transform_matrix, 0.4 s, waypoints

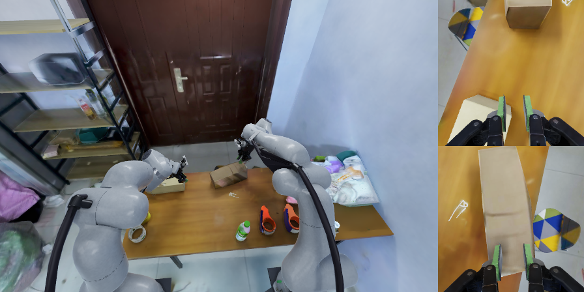R 696 -190 163, -13 46 -88, 97 26 -1, 32. L 587 188 139, 13 -45 -88, -94 -35 5, 27. Camera -97 5 1118, 70 -5 -71, -8 -100 -1
right matrix: -0.223 0.966 -0.133 0.696 0.846 0.260 0.465 -0.190 0.483 -0.008 -0.875 0.163; gripper: 0.032
left matrix: 0.331 -0.935 0.126 0.587 -0.820 -0.351 -0.453 0.188 0.467 0.047 -0.883 0.139; gripper: 0.027

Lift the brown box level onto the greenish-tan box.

right matrix: -0.296 0.940 -0.169 0.706 0.813 0.341 0.473 -0.240 0.502 0.002 -0.865 0.145; gripper: 0.024
left matrix: 0.325 -0.932 0.158 0.587 -0.812 -0.361 -0.459 0.127 0.485 0.021 -0.874 0.128; gripper: 0.021
